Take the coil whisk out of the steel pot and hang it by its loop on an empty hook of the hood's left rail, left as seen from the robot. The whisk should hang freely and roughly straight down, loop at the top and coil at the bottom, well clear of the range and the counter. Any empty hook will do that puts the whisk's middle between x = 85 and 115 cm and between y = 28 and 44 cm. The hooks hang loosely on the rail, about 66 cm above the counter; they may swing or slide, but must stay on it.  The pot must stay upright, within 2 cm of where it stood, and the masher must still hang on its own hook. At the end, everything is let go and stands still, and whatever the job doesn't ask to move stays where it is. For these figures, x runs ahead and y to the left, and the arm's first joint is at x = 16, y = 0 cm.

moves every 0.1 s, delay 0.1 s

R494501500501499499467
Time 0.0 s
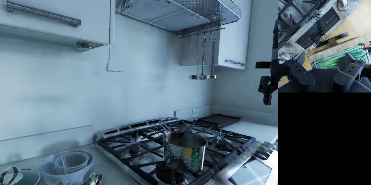C504 R627517388501600500600499498085

R488502500503498498467
R484502500504498498469
R484502500504498498485
R484503500503498498500
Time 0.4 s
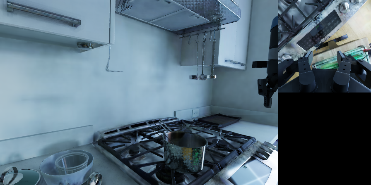C504 R623518388503600504600497500052

R484504500503497497500
R484504500504497497500
R484503499504497497500
R484503499504498498500
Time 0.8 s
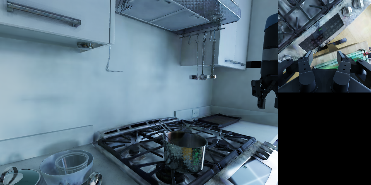C504 R617518388506599509600494503052

R484504499503498498500
R484504500503498498500
R484504500503497497500
R484503500504497497500
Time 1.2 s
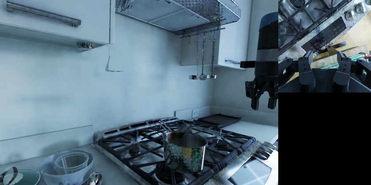C504 R611519388508599513599491505052

R484503500504497497500
R484503500504498498500
R484503500503498498500
R484503500503498498500
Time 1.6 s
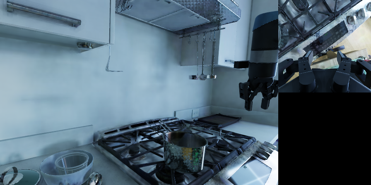C504 R605520389511598519599488508052

R483503500503497497500
R483503500504497497500
R483503499504497497500
R484503499504498498500
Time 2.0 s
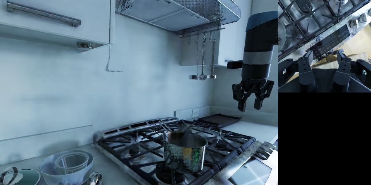C504 R599521389513596524598484511052

R484503500504498498500
R484503500504498498500
R484503500504497497500
R484503500503497497500
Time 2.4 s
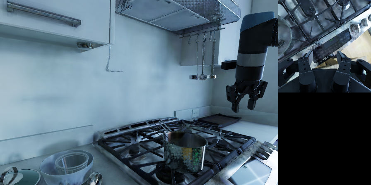C504 R593521389515594529597481512052

R484503500503497497500
R483503500503498498500
R483503499504498498500
R483503500504498498500
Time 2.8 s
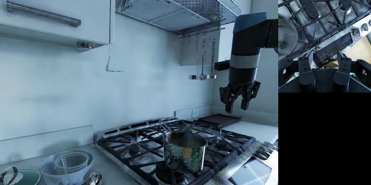C504 R587522389517593534596477515052

R484503500504497497500
R484503500504497497500
R484504499504497497500
R484504499504498498500
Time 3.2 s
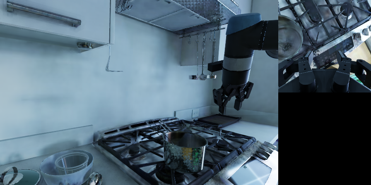C504 R581523389518590539595474516052

R484504500504498498500
R484503500504498497500
R483503500503497497500
R483503500503497497500
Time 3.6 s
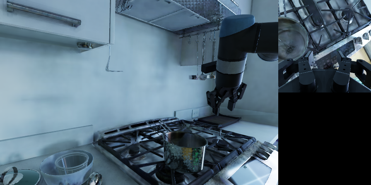C504 R576524389520587545594470517052

R484504500504497498500
R484504500504498497500
R484503499504498497500
R484503500504497497500
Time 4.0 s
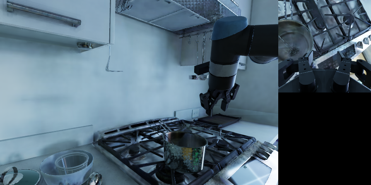C504 R570524389521585549592466519052

R484504500504497497500
R484505500504497497500
R483504500504497497500
R484504500504497497500
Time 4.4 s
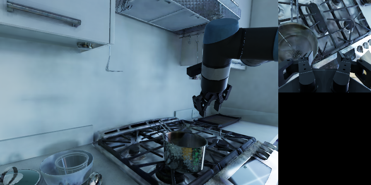C504 R564525389522581554590462520052

R484504500504497497500
R484505500504497497500
R485505500504497498500
R485505501504498498500
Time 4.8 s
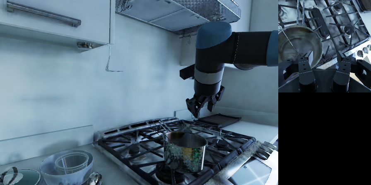C504 R558526390522577560588458521052

R485505501504498497500
R484505501504497497500
R484505500504497497500
R484505500504497497500
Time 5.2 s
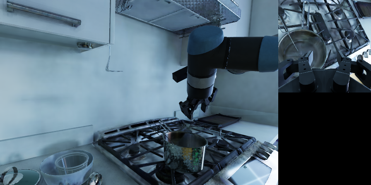C504 R552527390522573564587455522052

R483505501504497497500
R484506501504497497500
R488505501503498498500
R488505501503498498500
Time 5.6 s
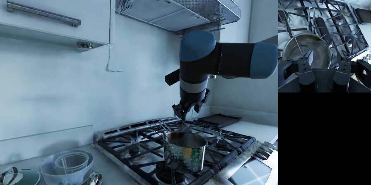C504 R547529391522569569584451522052

R487505501502498498500
R484507501503498497500
R484507502503498497500
R484508502503498498500
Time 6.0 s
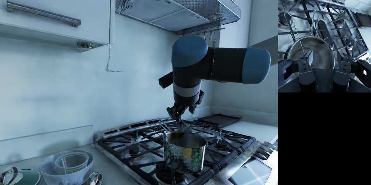C504 R542530392522566571583448522052

R485507502503498498500
R485507501503498498500
R485507502503498497500
R485508502503498498500
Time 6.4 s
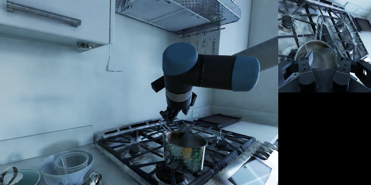C504 R536532393522563575581446522052

R485508503503498498500
R485509503503497498500
R485509503503497497500
R486509503503497497500
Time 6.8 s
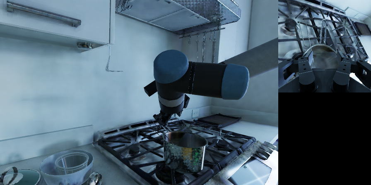C504 R531534394521559578579443522052

R486509503503498497500
R486509503503498497500
R486509503503498497500
R491506501502498498500
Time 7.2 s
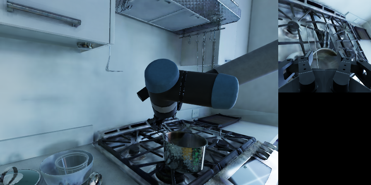C504 R526537396521556580577440521052

R491506501502498499500
R491506501502498499500
R490508502503498498500
R491507502502499498500
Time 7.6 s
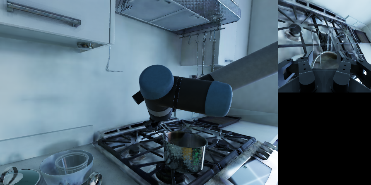C504 R522538396520553583576439521052

R492507502502499498500
R492506501
R493506501502498498500
R494505500
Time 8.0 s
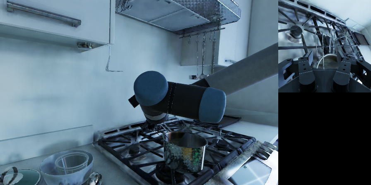C504 R519540397519551584575437521052

R495505500
R495505500501499498500
R495505500
R496505500
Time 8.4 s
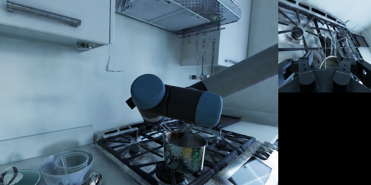C504 R517540398519549585574436521052

R497505500
R497505500501499499500
R497504500
R497504500
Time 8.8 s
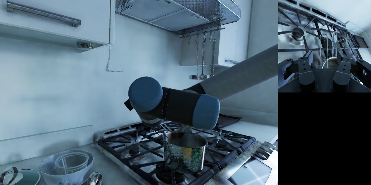C504 R516541398519548586573435520052

R497504500
R498505500
R498504500501500499500
R498505500
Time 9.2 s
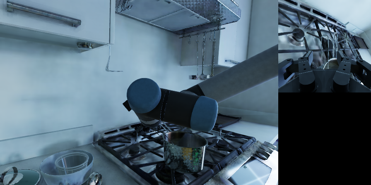C504 R515541399518547586573435520052

R497504500
R498504499500499499500
R498504499
R498505499501499498500
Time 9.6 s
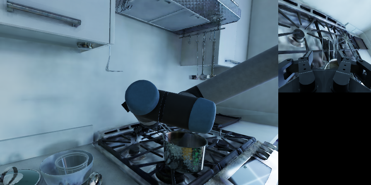C504 R514542399518546587573434520052

R497505500
R498504500
R499503499
R501503499
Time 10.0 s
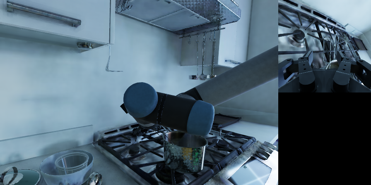C504 R514542399518545587572433519052

R501503499
R500502499
hold
hold
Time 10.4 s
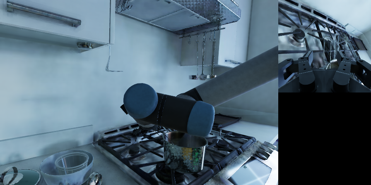C504 R514543399519545587572433520052

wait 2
R504503504
R508506507499499501500
R510508509
R510506508
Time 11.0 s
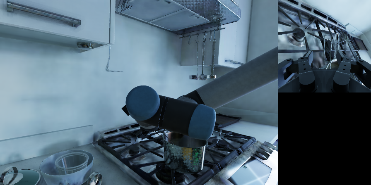C504 R515545400518546587572433521052

R509504507
R507502506
R506501507
R505501508499500501500
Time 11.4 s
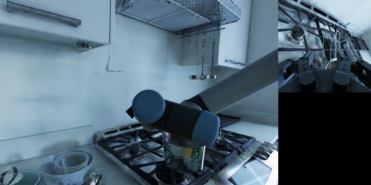C504 R518547402517546587572434521052

R505502508
R504501508
R504500507
R503501507
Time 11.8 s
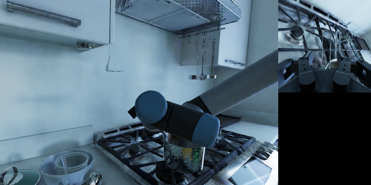C504 R519548404517547587572434522052

R503502506
R502502505
R503502504
R502502505
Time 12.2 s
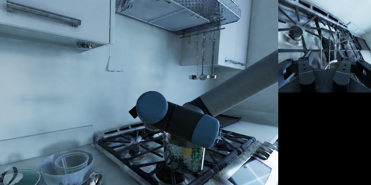C504 R519548406517547587572434522052

R502502505
R502502505
R502502505
R502502505
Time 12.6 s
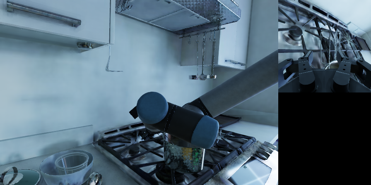C504 R520549407517547587572434522052

R501502505
R501502504
R501503504
R502502504
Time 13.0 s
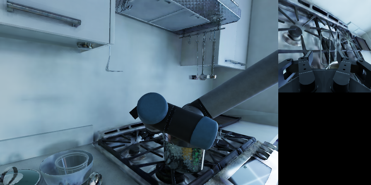C504 R520549407517547587572434522052

R502502505
R502502505
R501502504
R501502504
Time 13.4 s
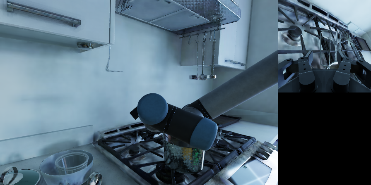C504 R520550408517547587572434522052

R502502504
R501501504
R501501503
R501500502
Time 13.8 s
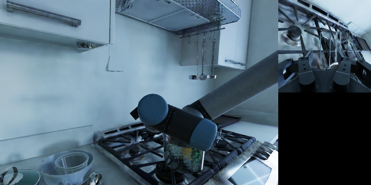C504 R520550409517547587572434522052

R501500502
R501500502
hold
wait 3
R500500500500500500460
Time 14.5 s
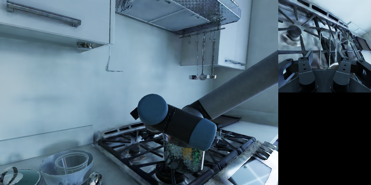C504 R520551409517547587572434522052

R500500500500500500460
R500500500500500500460
R500500500500500500466
R500500500500500500479
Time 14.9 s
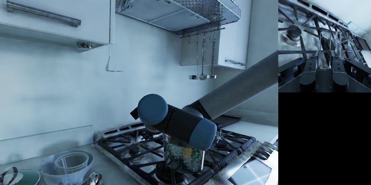C504 R520551409517547587572434522021

R500500500500500500479
R500500500500500500479
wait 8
R497478502499495504490
R493457504498489507490
R491441505498486509490
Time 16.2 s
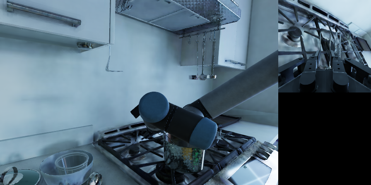C504 R520547410513548587573436525021

R491441505498486509490
R491441506498487509490
R491440506498486509490
R490443507498485510490
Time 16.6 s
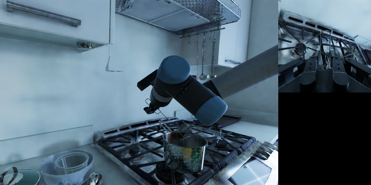C504 R516526412492551586574446540021

R490445508498484511490
R490450509497483512490
R490453508497483512490
R490455508497482512490
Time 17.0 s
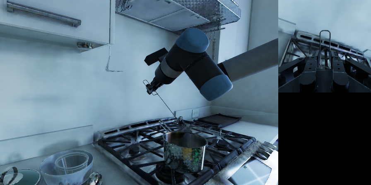C504 R512507415467551579571457556021

R490456509497482512490
R490456510497481512490
R489456510497482513490
R489454510498482513490
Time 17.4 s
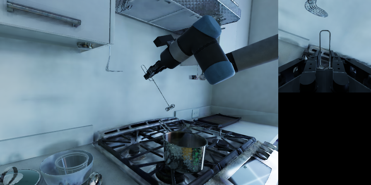C504 R508492418443548567561470574021

R489454510498482513490
R490453510498481512490
R490453509497481513490
R490453509497482513490
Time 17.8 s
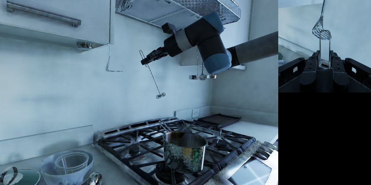C504 R504476422422539549545482587021

R489454509497482513490
R489456510497482512490
R489457510497481512490
R489457510497481512490
